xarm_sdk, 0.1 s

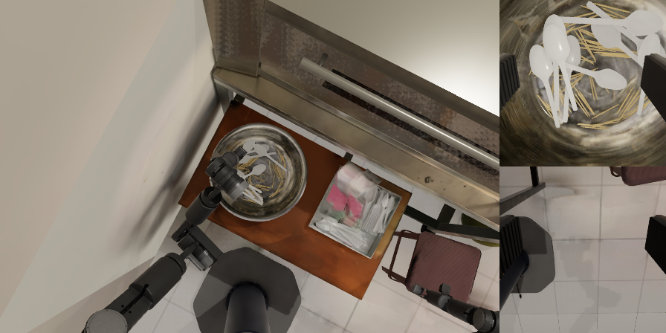R 451 -420 120, -4 0 -100, -1 -100 0, 74. L 530 335 165, 11 -3 -99, 97 -23 12, 74. Camera 453 240 1517, 8 3 -100, 46 -89 1
right.set_servo_cartesian([451.4, -419.9, 119.8, -180.0, 2.2, -0.8])
right.set_gripper_position(839)
left.set_servo_cartesian([530.2, 335.3, 165.4, 173.3, 0.3, 76.4])
left.set_gripper_position(843)

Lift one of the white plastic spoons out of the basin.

right.set_servo_cartesian([452.9, -417.9, 120.8, -180.0, 2.1, -0.8])
left.set_servo_cartesian([517.2, 331.8, 140.4, 176.9, 0.3, 83.4])
